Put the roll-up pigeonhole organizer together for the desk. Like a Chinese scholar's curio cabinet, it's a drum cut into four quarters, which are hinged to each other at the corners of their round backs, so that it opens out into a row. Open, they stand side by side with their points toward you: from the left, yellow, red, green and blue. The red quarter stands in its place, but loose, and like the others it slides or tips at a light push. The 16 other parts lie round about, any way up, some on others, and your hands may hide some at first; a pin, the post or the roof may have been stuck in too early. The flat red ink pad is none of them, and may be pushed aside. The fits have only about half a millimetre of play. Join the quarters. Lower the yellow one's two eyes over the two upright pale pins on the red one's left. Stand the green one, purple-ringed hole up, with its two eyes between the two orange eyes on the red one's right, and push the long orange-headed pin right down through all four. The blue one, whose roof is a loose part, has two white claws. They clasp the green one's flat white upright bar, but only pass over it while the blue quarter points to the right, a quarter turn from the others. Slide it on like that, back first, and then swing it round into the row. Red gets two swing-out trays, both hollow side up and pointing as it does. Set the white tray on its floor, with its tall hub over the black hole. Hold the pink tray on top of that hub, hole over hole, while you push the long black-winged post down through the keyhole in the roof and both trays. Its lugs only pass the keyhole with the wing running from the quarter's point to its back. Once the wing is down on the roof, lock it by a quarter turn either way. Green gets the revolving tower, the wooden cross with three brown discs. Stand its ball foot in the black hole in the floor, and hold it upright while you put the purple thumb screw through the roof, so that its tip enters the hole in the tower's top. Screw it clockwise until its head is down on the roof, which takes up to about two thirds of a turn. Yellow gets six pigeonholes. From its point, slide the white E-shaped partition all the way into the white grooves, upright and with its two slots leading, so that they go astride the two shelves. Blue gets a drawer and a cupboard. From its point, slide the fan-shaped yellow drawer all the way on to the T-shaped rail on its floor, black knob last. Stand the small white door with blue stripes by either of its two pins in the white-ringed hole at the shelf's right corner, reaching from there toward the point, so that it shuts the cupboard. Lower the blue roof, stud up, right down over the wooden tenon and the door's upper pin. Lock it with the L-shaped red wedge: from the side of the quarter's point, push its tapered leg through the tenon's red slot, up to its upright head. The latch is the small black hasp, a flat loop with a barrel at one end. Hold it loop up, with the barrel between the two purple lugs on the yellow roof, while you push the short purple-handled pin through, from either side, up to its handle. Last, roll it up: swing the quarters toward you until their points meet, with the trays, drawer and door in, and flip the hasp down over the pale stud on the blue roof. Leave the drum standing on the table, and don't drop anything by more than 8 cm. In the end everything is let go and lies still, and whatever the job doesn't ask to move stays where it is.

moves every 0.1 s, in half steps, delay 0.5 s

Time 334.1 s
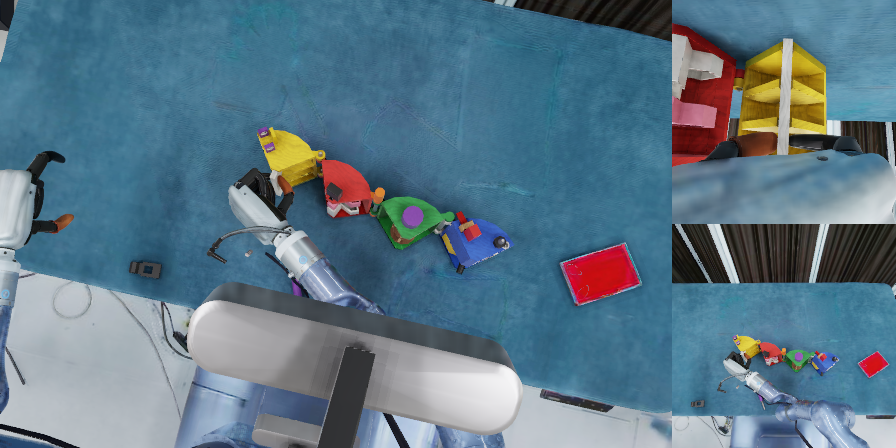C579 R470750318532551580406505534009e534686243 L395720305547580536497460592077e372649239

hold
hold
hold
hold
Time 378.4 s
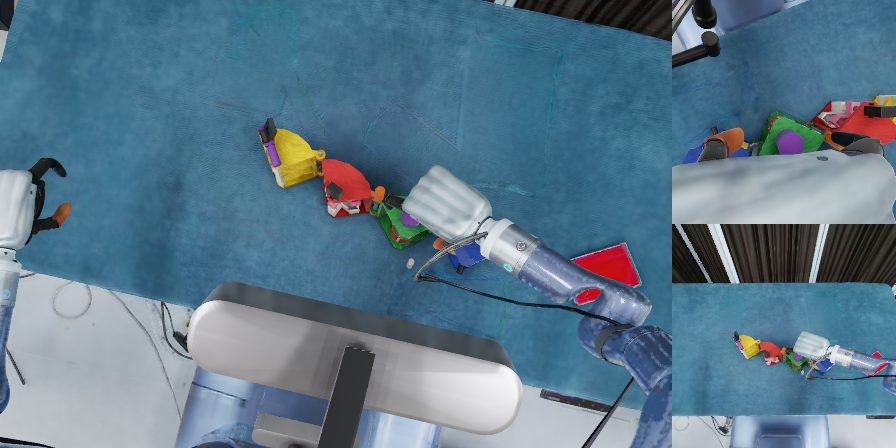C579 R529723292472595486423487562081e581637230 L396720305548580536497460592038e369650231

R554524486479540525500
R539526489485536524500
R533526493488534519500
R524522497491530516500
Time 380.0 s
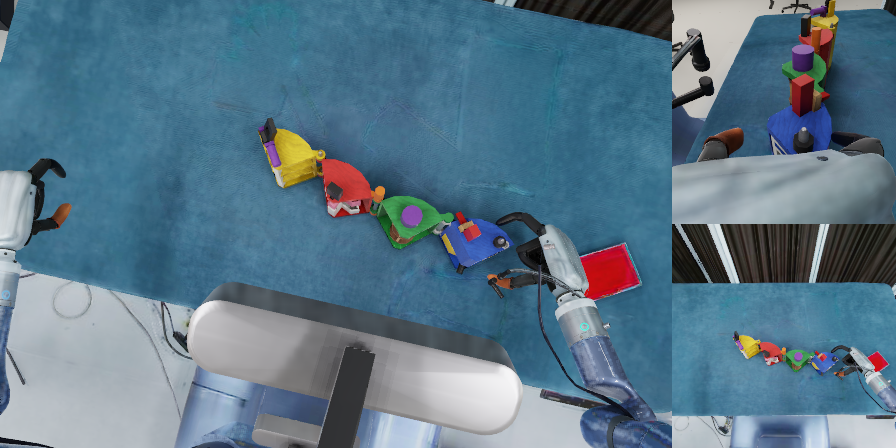C579 R562741285412544519524506597081e595658214 L395720304548580536497460592038e369650231

R503516497500518508500
R502512498499514506500
R499512496499512506500
R492506494499508504500
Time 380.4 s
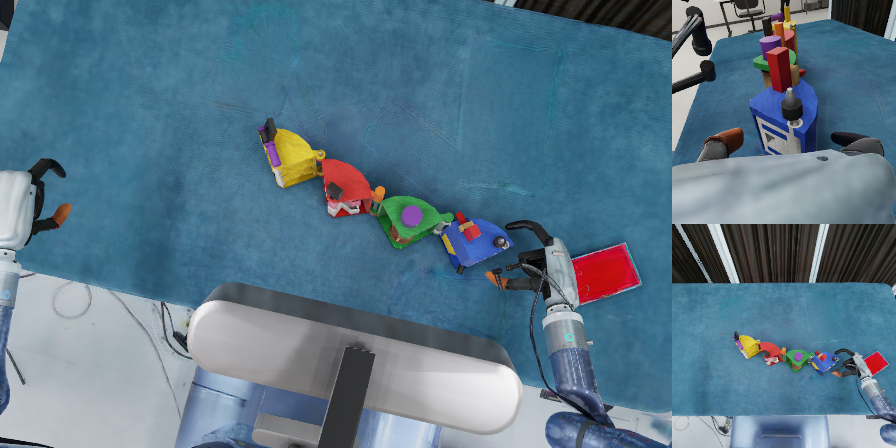C579 R565748286414535538544513589081e596665212 L395720304548580536497460592038e369650231

R486504491498506502500
R490500494
hold
hold
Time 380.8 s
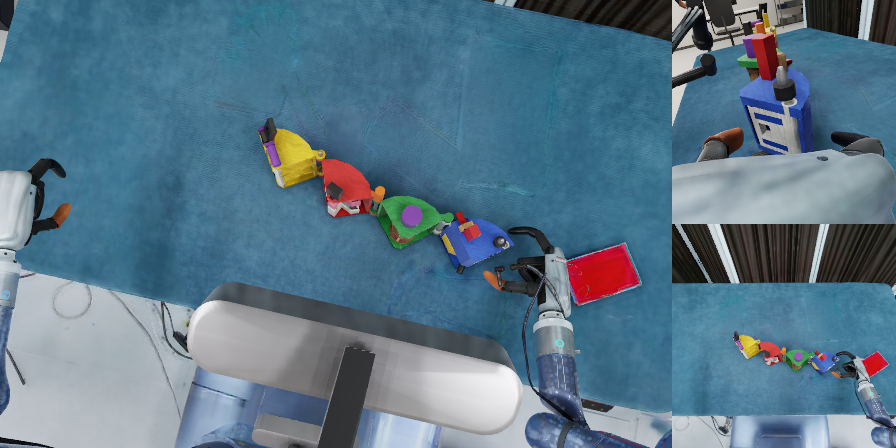C579 R566752285418531548554516583081e595671211 L395720304548580536497460592038e369650231

hold
hold
R497500497
R492500494502498500500
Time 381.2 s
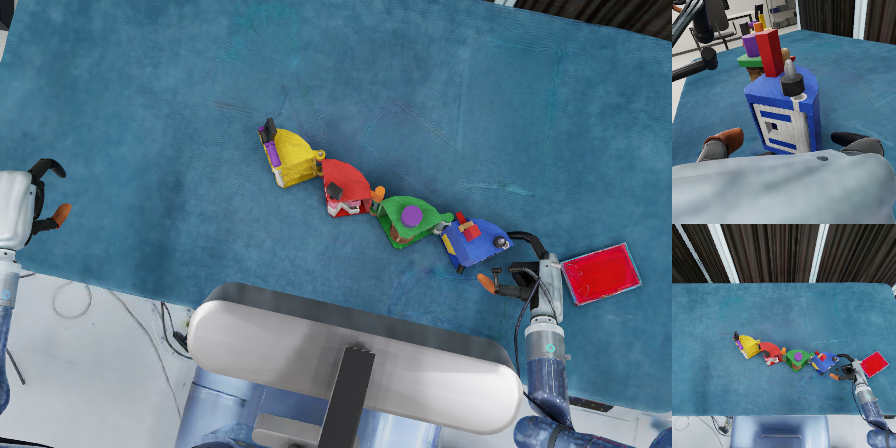C579 R564753284419530550557518581081e594673211 L395720304548580536497460592038e369650231

R488502492
R488502491
R487502478500498502500
R486502466503496503500
R485502460503496505500
R481502461503496503500
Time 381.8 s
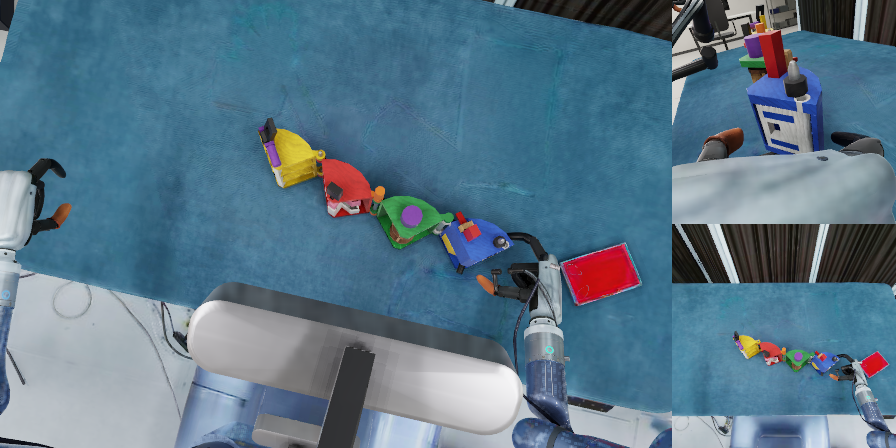C579 R563752283419530550556517581081e594674210 L395720304548580536497460592038e369650231

R478502464503496503500
R476502466505498503500
R473502469505498505500
R471502470503496505500
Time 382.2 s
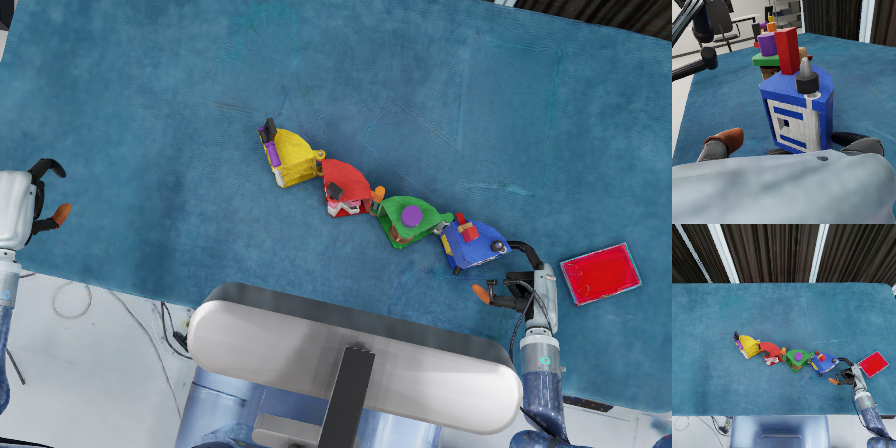C579 R561752279418527550555517582082e595675208 L395720304548580536497460592038e369650231

R469502472503496503500
R468502475503496503500
R462502478503496505500
R463500480503498505500
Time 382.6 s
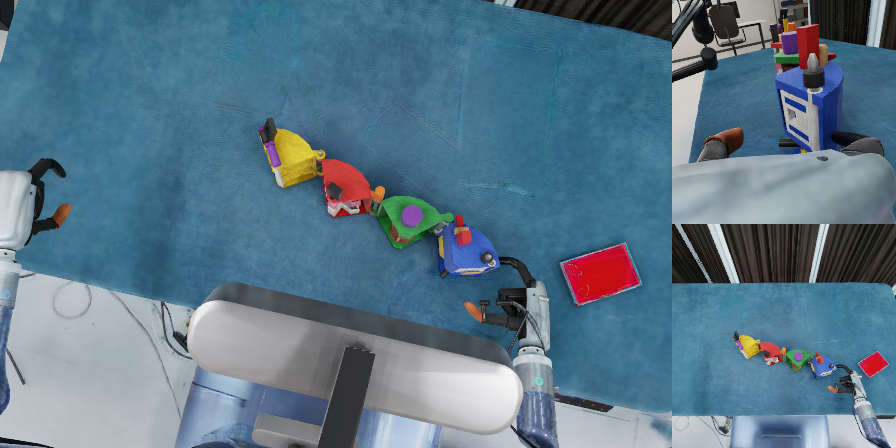C579 R557753272416524549554515583082e595679203 L395720304548580536497460592038e369650231

R461500482505498503500
R462502484505496503500
R460502488503496505500
R461502490503496505500
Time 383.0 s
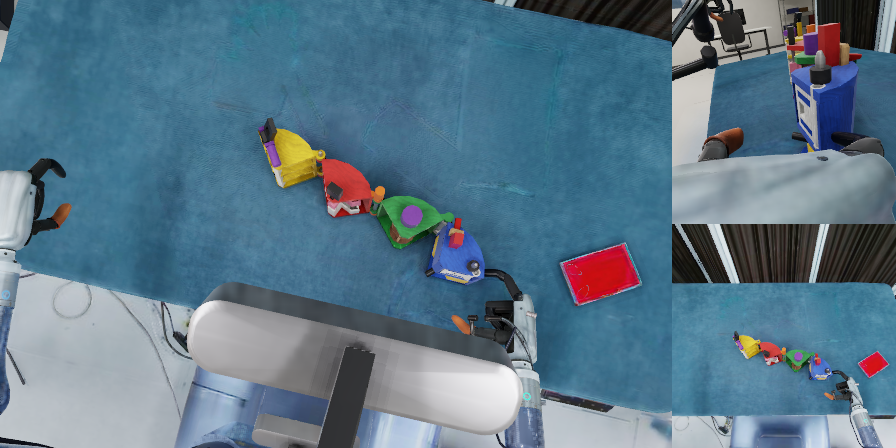C579 R551753266415520548551515585082e594684200 L395720304548580536497460592039e369650231

R474500494
R479500497
R477500499502498502500
R473500498
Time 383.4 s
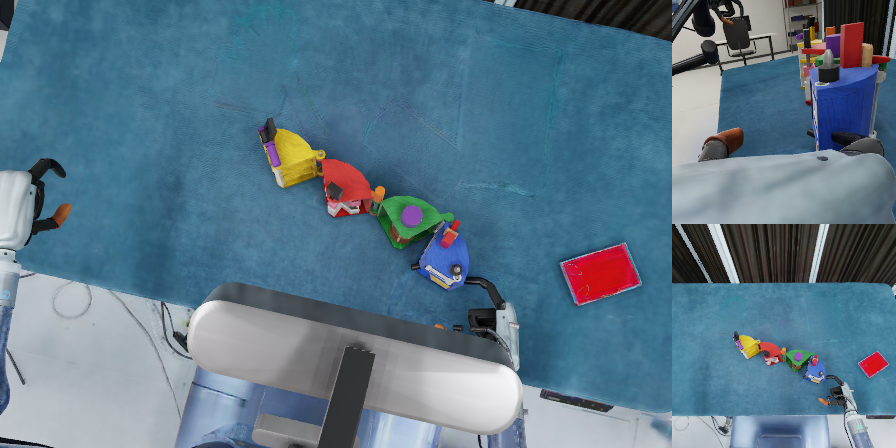C579 R543753263414517547550514586082e591689198 L395720304548580536497460592039e369650231

R485500499
R488498501
R486498501502500502500
R486500501
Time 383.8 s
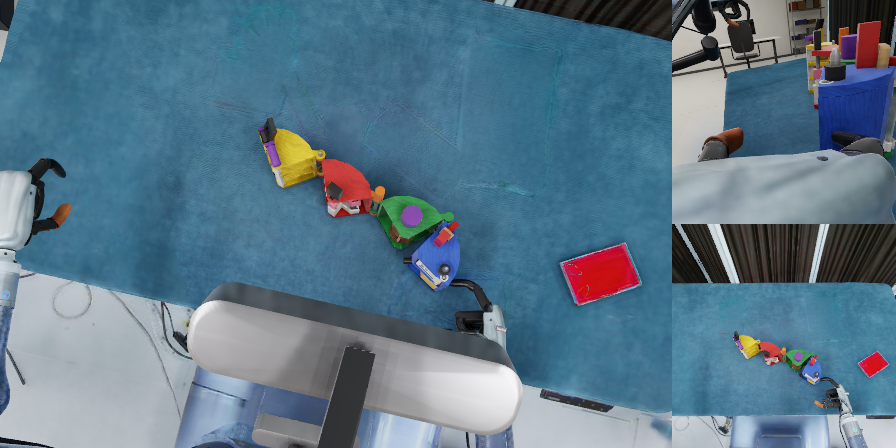C579 R539753263413515546548513587082e590691198 L395720304548580536497460592039e369650231

R486500503502498502500
R486500503
R484498502
R488498501
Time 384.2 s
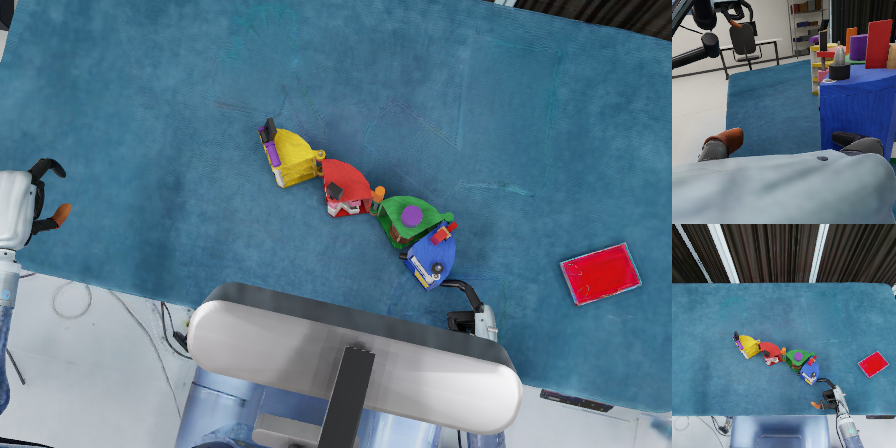C579 R536753262412514546548513587082e588693198 L395720304548580536497460592039e369650231

R494498501
hold
hold
R503498495
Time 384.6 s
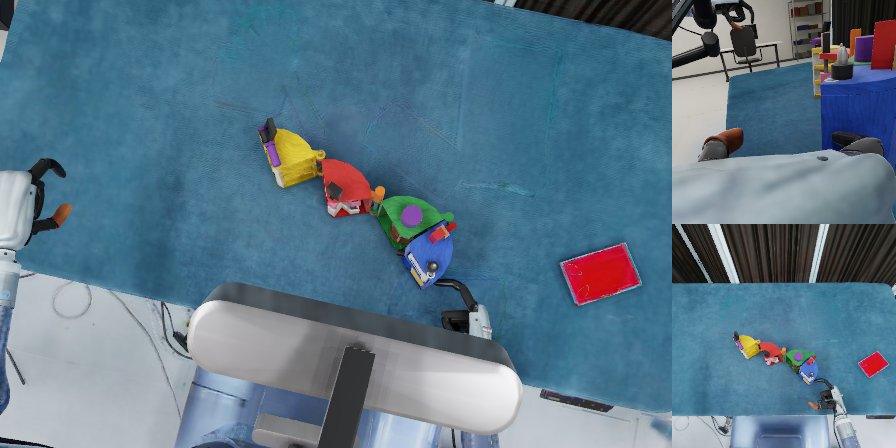C579 R533754263412513546547512587082e587695198 L395720304548580536497460592039e369650231

R509498488
R517494484
R521490485
R524484486
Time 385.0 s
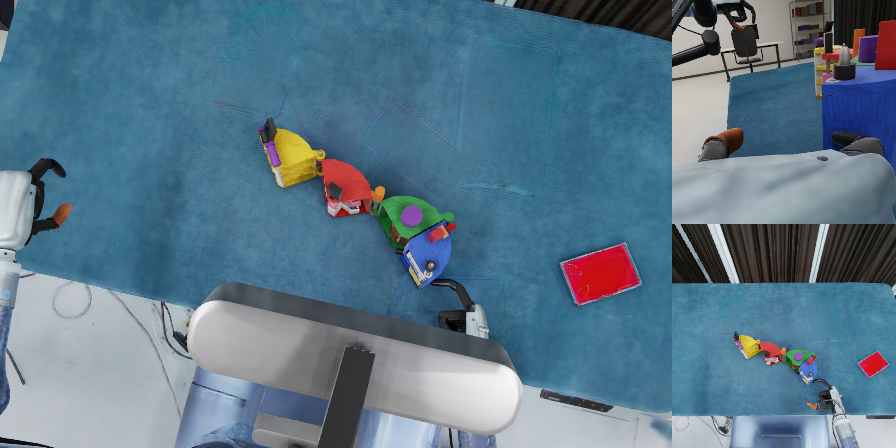C579 R533754263412513546547513587082e587695198 L395720304548580536497460592039e369650231

R526478486
R528484498503496495500
R528492508506494490500
R523504521509490484500
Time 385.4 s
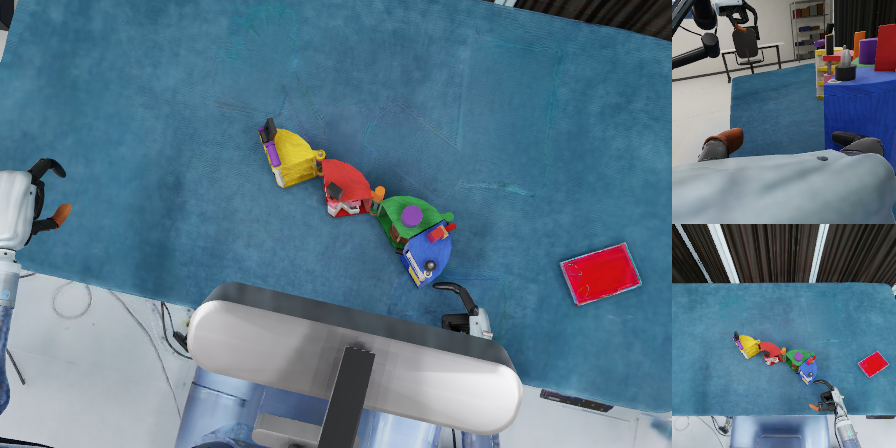C579 R534752261412512546547513587082e588694197 L395720304548580536497460592039e369650231

R521512528510486481500
R525526546515480474500
R528536559517476467500
R521536559517478467500
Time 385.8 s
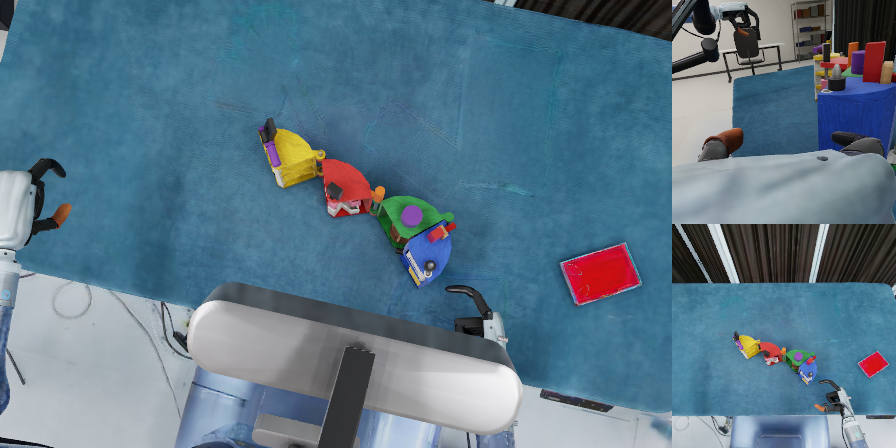C579 R539749260412513545546510588082e591690197 L395720304548580536497460592039e369650231

R516534554516480470500
R509528541513482477500
R503520532510486481500
R497516521507490486500
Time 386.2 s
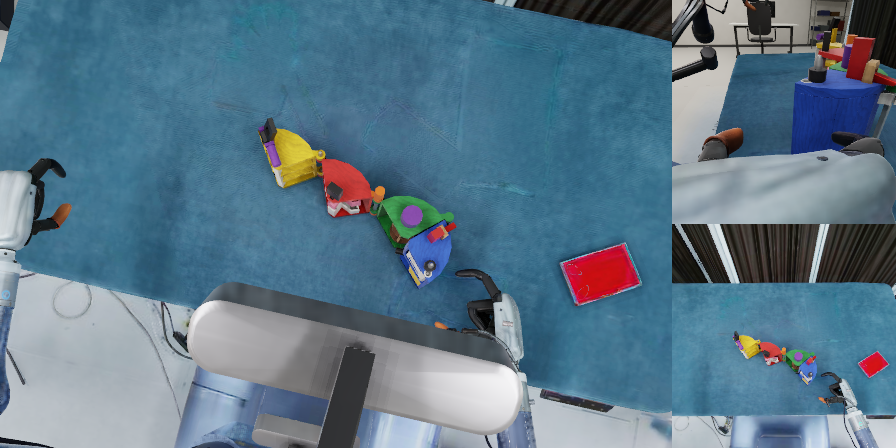C579 R545753267410524537537496593082e590689201 L395720304548580536497460592039e369650231

R493514516504492491500
R488510509503494493500
R482508504501496496500
R486504501
